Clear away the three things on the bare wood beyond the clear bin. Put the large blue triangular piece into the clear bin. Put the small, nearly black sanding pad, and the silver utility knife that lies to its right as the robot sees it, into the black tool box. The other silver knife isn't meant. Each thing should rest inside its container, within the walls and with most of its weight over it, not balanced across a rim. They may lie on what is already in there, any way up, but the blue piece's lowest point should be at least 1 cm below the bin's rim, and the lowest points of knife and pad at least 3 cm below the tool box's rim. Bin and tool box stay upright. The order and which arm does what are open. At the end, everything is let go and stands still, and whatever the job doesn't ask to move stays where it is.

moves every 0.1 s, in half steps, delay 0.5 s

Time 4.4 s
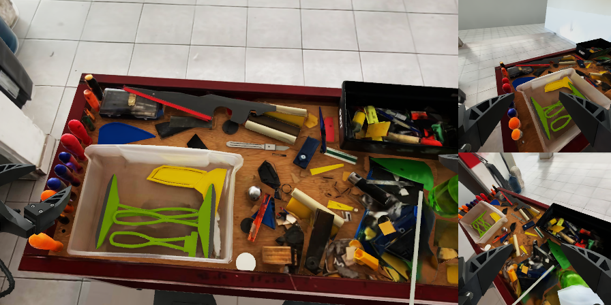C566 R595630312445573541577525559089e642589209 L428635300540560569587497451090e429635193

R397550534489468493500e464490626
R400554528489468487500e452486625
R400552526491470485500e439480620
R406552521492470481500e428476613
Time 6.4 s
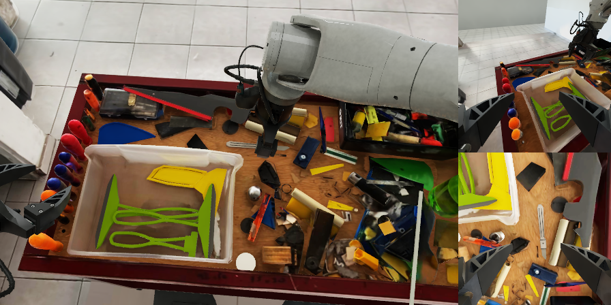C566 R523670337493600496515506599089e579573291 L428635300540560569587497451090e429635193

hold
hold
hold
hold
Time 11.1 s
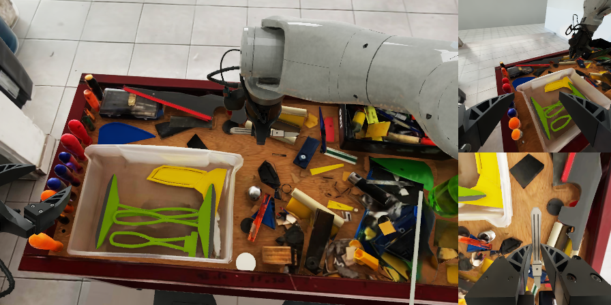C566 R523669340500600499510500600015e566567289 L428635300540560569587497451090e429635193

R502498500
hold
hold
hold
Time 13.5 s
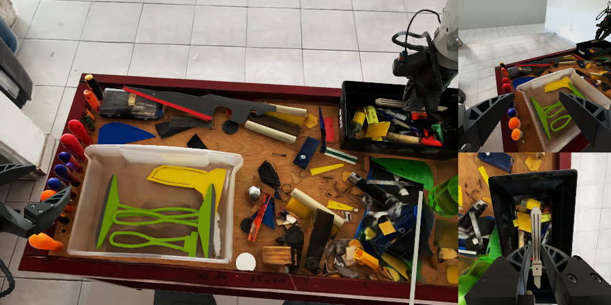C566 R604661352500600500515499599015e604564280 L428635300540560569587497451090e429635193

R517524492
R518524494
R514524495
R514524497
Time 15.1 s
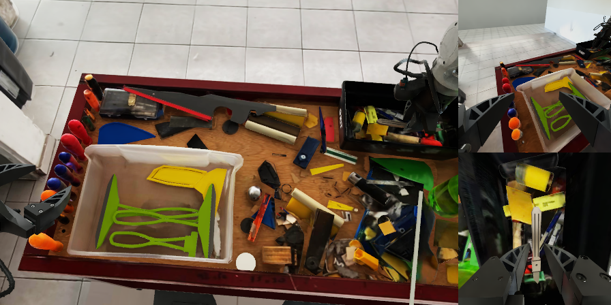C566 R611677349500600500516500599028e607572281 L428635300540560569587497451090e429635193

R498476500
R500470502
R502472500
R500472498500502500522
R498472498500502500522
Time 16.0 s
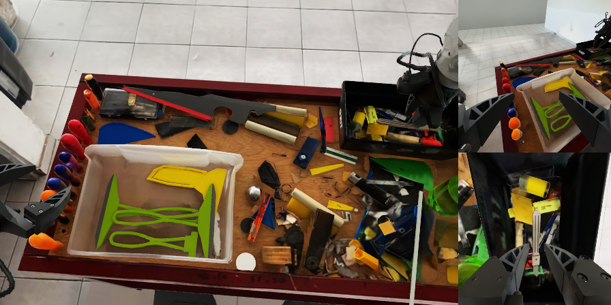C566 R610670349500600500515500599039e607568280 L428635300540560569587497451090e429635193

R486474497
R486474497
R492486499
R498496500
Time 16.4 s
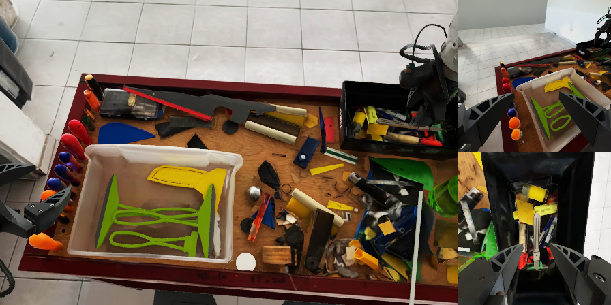C566 R608665349500600500515500599050e607565279 L428635300540560569587497451090e429635193

hold
hold
R490500505500496500500e494500505
R462500522502480498500e481504514
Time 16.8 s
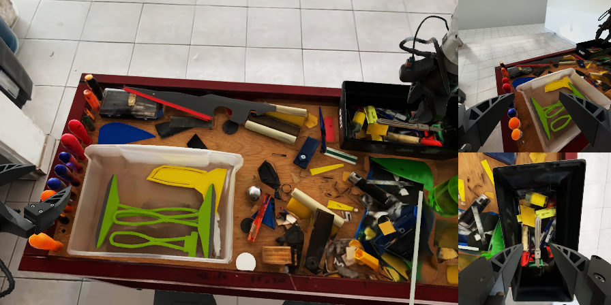C566 R606661349500600500515500599050e606562278 L428635300540560569587497451090e429635193

R422502542505456493500e462510526
R377504556507438493500e443516536
R335510558507424493500e426526541
R298516549508412495500e412534543
R266522528504406498500e401540539
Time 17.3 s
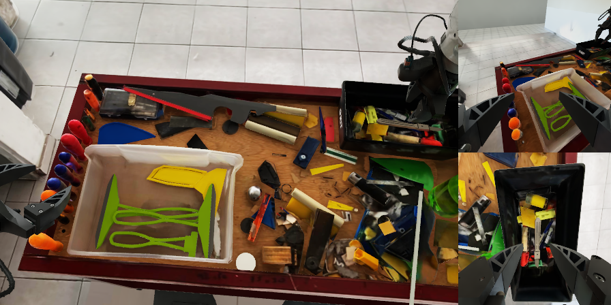C566 R603661350501600500509500600050e603563280 L428635300540560569587497451090e429635193

R249524504504404500500e395546532
R245526476502404504500e394550522
R252524451501410506500e397552512
R273520435501420506500e402550503
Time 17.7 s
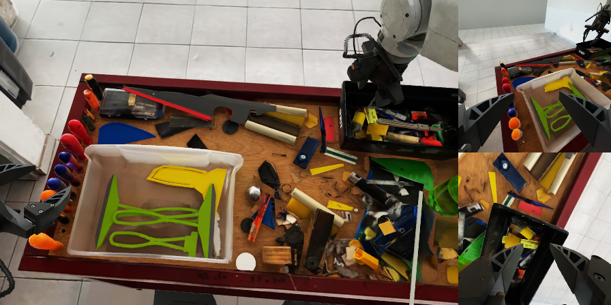C566 R572663362504600507455495589050e590568287 L428635300540560569587497451090e429635193

R302516424499432506500e413546496
R341510429499444506500e427538491
R382504441499458506500e447528491
R430500464498478504500e469516493
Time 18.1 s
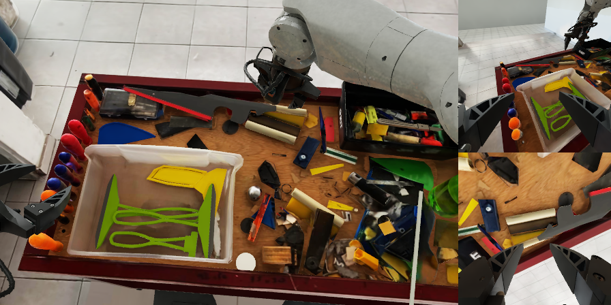C566 R522668359498599510408494539050e570577291 L428635300540560569587497451090e429635193

R473500487500492502500e488506497
hold
hold
hold
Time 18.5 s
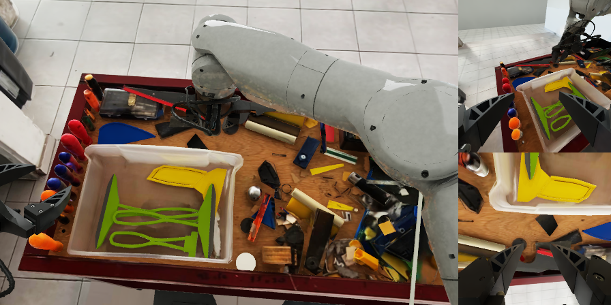C566 R488670344491599507400491497050e555584291 L428635300540560569587497451090e429635193

hold
R502510498500500500505
R501520494500500500505
R501526490
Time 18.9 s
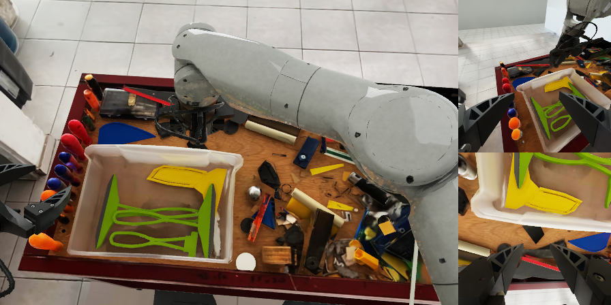C566 R485670342490599506401490494050e552586290 L428635300540560569587497451090e429635193

R501526490
R501526492
R501526492
R501526494
R499528494e504526502
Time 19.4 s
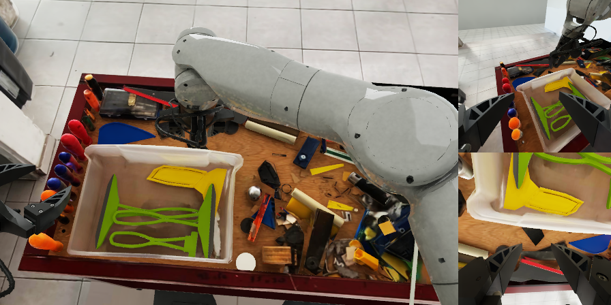C566 R484673341489599507401490493054e552587291 L428635300540560569587497451090e429635193

R500528496e500530500
R498526496
R498524502
R498526502
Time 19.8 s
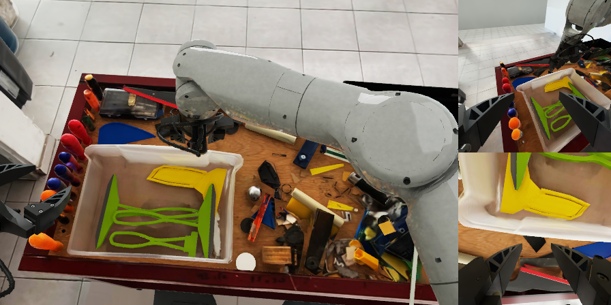C566 R484678340489599507401490493054e553590291 L428635300540560569587497451090e429635193

R496524500
R498520500
R498514500
R498510498
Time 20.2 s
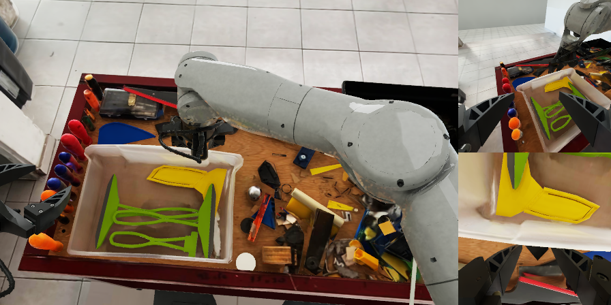C566 R484683340489599507401490494054e552594290 L428635300540560569587497451090e429635193

R498508498
R498506498e502518498
R498504500500498500494e502516500
R498502496498500502494
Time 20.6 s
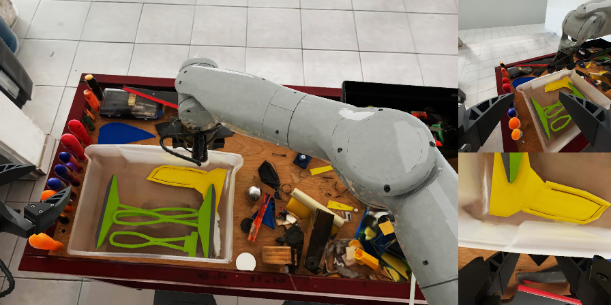C566 R484687340489599507401490494054e551597290 L428635300540560569587497451090e429635193

R500502498498500500488
R500502498498500500488
R500502500500500500488
R498500498500500500488
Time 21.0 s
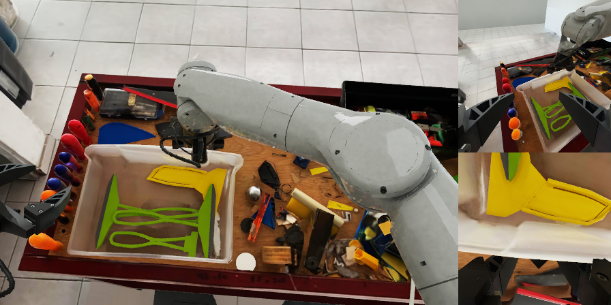C566 R483688340490599507401490493052e550599289 L428635300540560569587497451090e429635193

R498500498500500500488
R500500498500500500494
R500500498500500500494
R500490498500500500494
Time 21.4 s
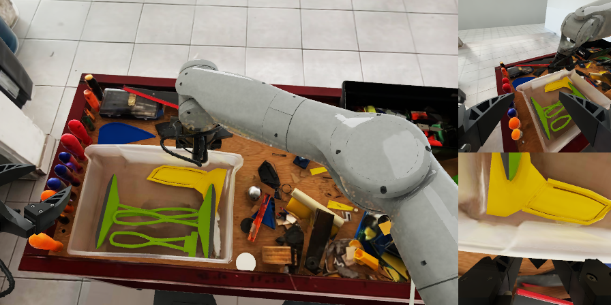C566 R484688340490599506401490493038e551599289 L428635300540560569587497451090e429635193

R500478502500500500504
R500480502
R501482506
R503478508
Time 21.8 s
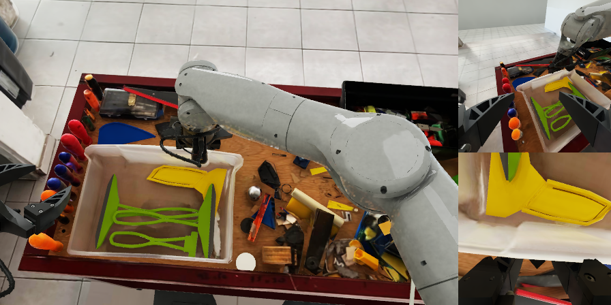C566 R483688340489599506401490493038e551599290 L428635300540560569587497451090e429635193

R501472514
R501474512
R501474514
R499474514
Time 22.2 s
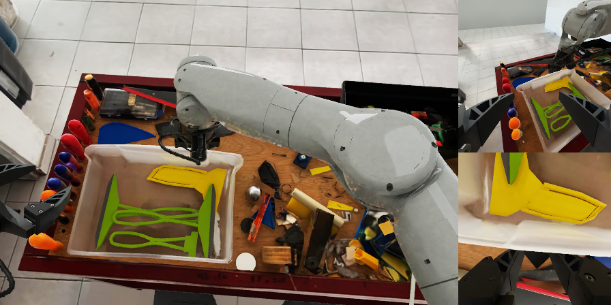C566 R483685340489599506401490493038e551597290 L428635300540560569587497451090e429635193

R501474512e500500500
R505474508e506498501
R506474501
R510474503
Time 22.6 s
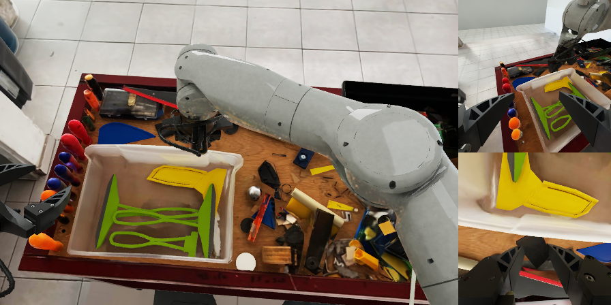C566 R484680343489599506401490493038e551595290 L428635300540560569587497451090e429635193

R510474503
R512474503
R512472503
R512472503
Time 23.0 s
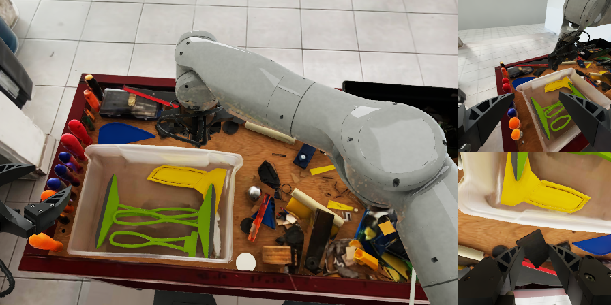C566 R485674344489599506401490493038e552594290 L428635300540560569587497451090e429635193

R510474503
R510474503
R506484501
R504496502
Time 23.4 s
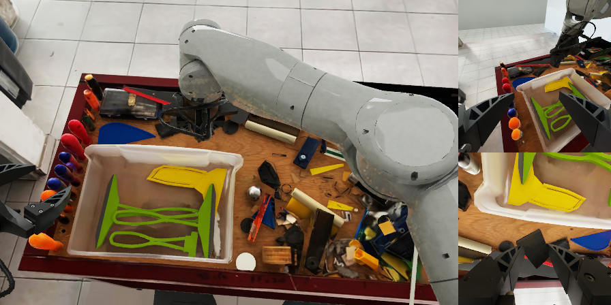C566 R487669345489599506401490493038e555591291 L428635300540560569587497451090e429635193

hold
hold
hold
hold
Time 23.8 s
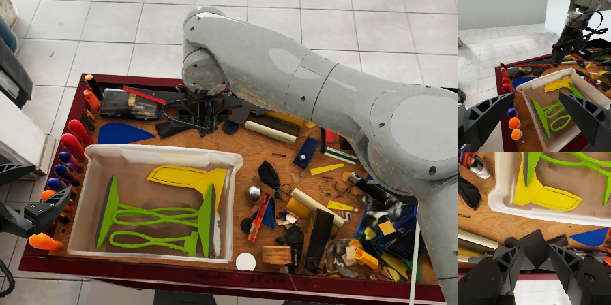C566 R489664345489599507401490493038e557588292 L428635300540560569587497451090e429635193

R513500505500502500500e506500501
R544498524500508498500e527496506
R589494548502518498500e553492507
R635490564504526498500e581486508
R671490568504530496500e603482502
R697488562502534496500e614482493
R714486550502540498500e625482482
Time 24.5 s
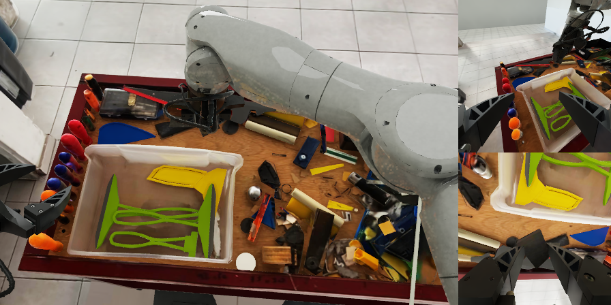C566 R492664346490599506401490495037e562587292 L428635300540560569587497451090e429635193

R724486533502542500500e632482469
R722488511500540500500e628484456
R710492492498540502500e619488447
R691494476498538504500e609492439
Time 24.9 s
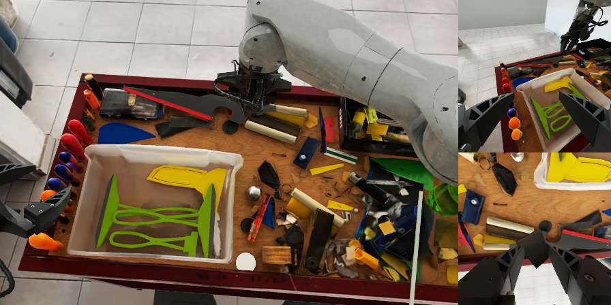C566 R525662359494599510401492515037e580585292 L428635300540560569587497451090e429635193

R664498466500532504500e592496437
R629500464500526504500e573498443
R593500467498520504500e552500455
R554500479498512502500e530500473
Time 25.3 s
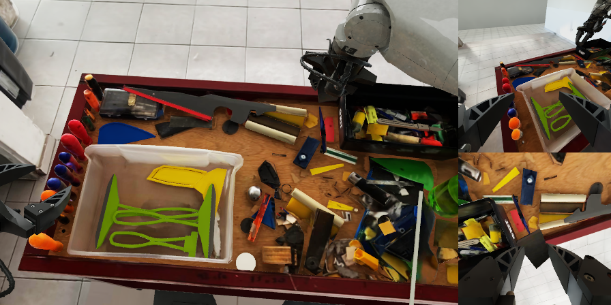C566 R569660363497599512410492543037e604582284 L428635300540560569587497451090e429635193

R519500492e511500489
hold
hold
hold
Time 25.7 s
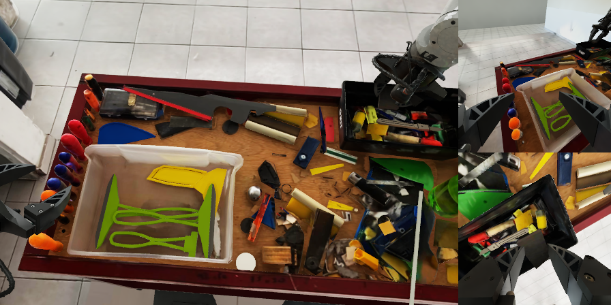C566 R597660356496599512421490560037e620581274 L428635300540560569587497451090e429635193

hold
R506508501
R512518501
R516524502
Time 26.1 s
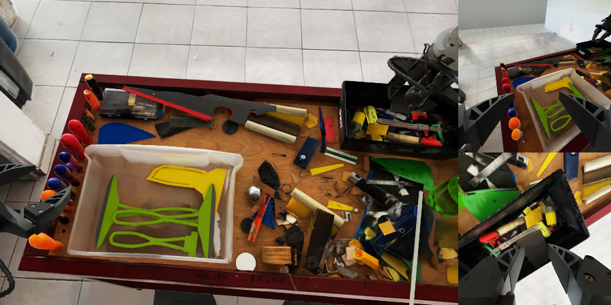C566 R600660355496599511422490562037e622582272 L428635300540560569587497451090e429635193

R518524500
R520524500
R518524500
R516526500
R514526501
R510528499
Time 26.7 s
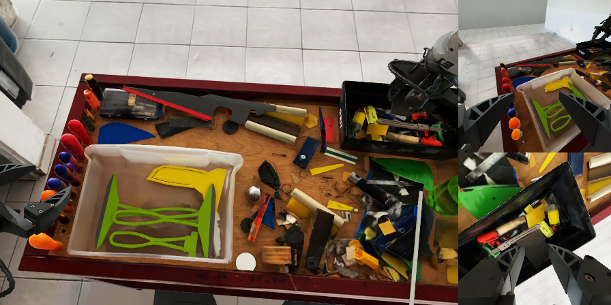C566 R602664355496599511422490562037e622583272 L428635300540560569587497451090e429635193

R504526500
R502526500
R500526500
R500516500500500500515
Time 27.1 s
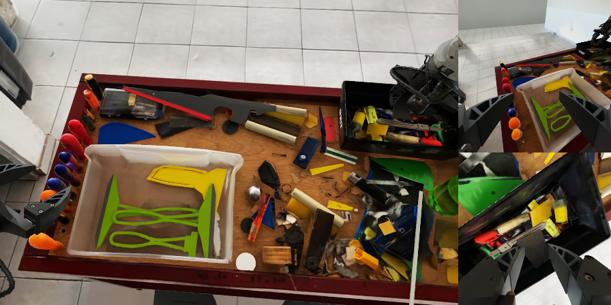C566 R605669356496599512422490562037e622585272 L428635300540560569587497451090e429635193

R500504500500500500515
R500500502502500500509
hold
hold
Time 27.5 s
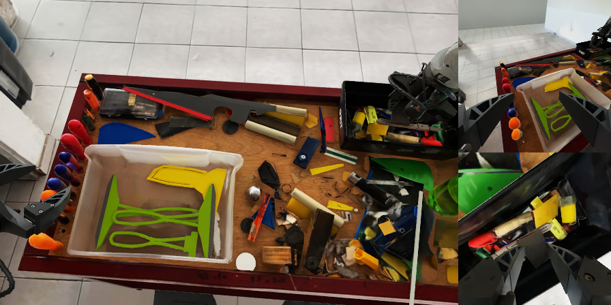C566 R606674355496599511422490562037e622587273 L428635300540560569587497451090e429635193

hold
R502488502
R502480500
R500474500
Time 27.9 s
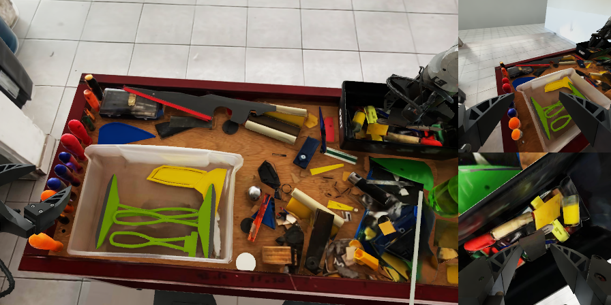C566 R605675355496599512422490562051e622588273 L428635300540560569587497451090e429635193

R498474500
R498474502
R500474500
R500474500
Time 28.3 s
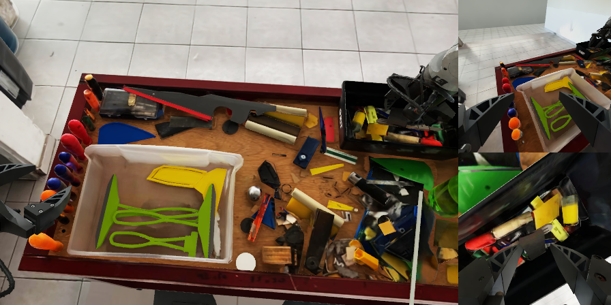C566 R606673356497599512422490562051e622587272 L428635300540560569587497451090e429635193

R500474500
R498474500
R498474500
R498474500
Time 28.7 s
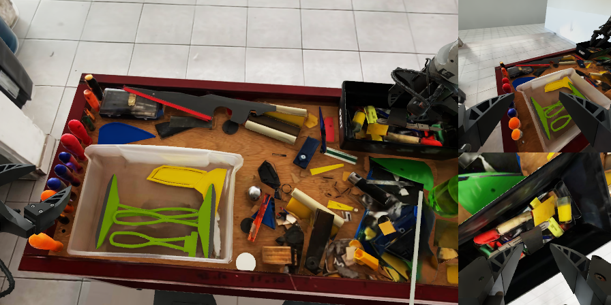C566 R606668356497599512422490562051e623585272 L428635300540560569587497451090e429635193

R500476500
R500486502
R500494502
hold
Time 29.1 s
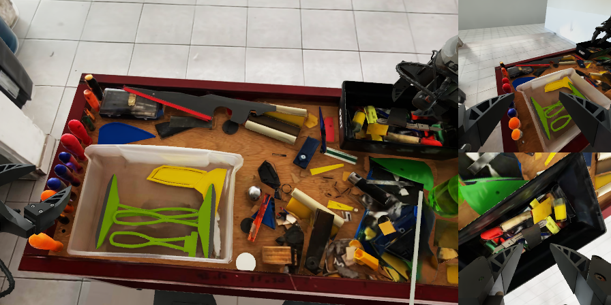C566 R606663356497599512422490562051e623583271 L428635300540560569587497451090e429635193

hold
hold
L500500502e496498500
L499502506498504502500e486492505
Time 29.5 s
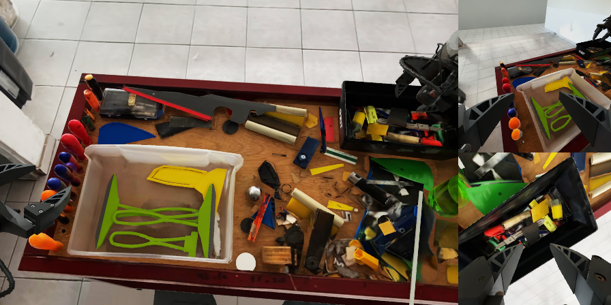C566 R606660356496599512422490562051e623582271 L428635300540560569587497451090e428635193

L499504512497510506500e473482511
L498508520495514511500e460472518
L498510526493518513500e448464523
L501512532493522515500e441454532
L502516538492526517500e436444540
L504522542488528519500e433436553
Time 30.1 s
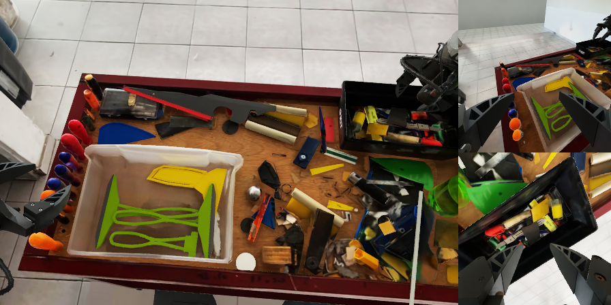C566 R606660356496599512422490562051e623582271 L427635301541562567586499449090e425633195

L504526546486530521500e434428563
L509530549486532521500e439420572
L511534549484532524500e445416582
L513540549482532526500e456414591
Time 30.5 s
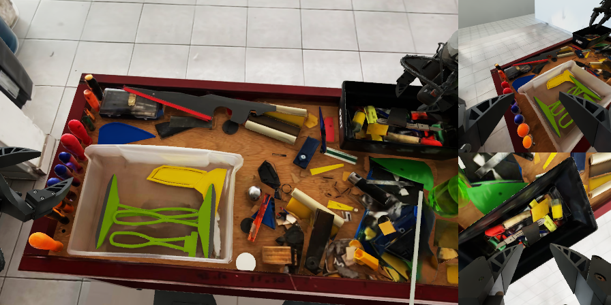C566 R606660356496599512422490562051e623582271 L427637308544569558577505436090e415624201

L515542551482534526500e467414600
L515546549484534526500e480414606
L517546549485532528500e494418609
L518550544483532528500e509424614
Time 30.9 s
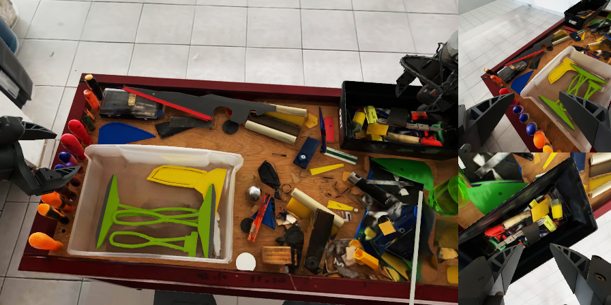C566 R606660356496599512422490562051e623582271 L428643318543580541560509421090e403609215

L520552544485534528500e521432615
L520548544487532527500e533436611
L518534546491530527500e542444605
L520534544492528525500e549454596
